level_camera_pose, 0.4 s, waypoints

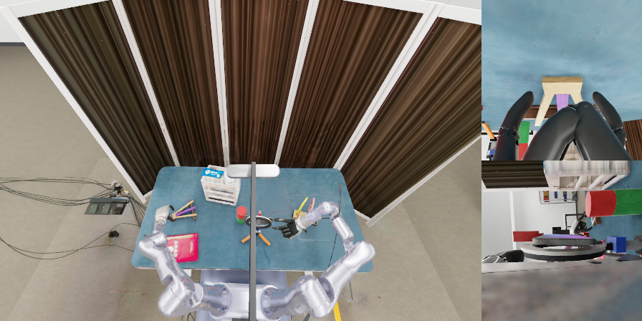R 183 1079 408, -92 3 39, 1 100 -6, 89, tips -20 79 134, -31 150 144, -31 74 86, -43 74 67, -58 71 57. L -435 1266 539, 61 76 22, -33 -1 95, 66, tips 25 85 130, 44 137 145, 34 77 77, 47 83 63, 62 81 51. Camera 1289, 0 79 62, 100 0 0
R546770352408503539501600494089t500500500i500500500m500500500r500500500l500500500 L391817385561576522467499595066t500500500i500500500m500500500r500500500l500500500

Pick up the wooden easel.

R546770352408503539501600494094t500501500 L391819385561576522467499594072
